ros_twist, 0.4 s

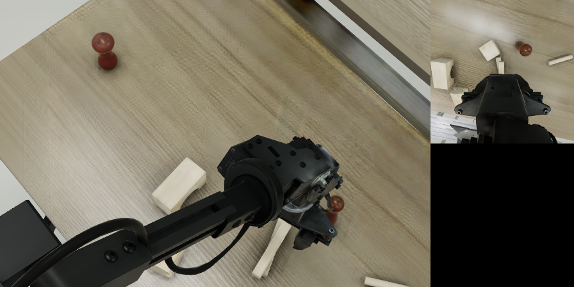R 289 -14 75, -2 0 -100, 28 -96 -1, 35. Camera 93 -127 750, 28 31 -91, 74 -67 0

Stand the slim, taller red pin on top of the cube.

twist: {linear: {x: 0.135, y: -0.038, z: 0.047}, angular: {x: 0.01, y: 0.02, z: 0.00}}
gripper: {position: 0.041}
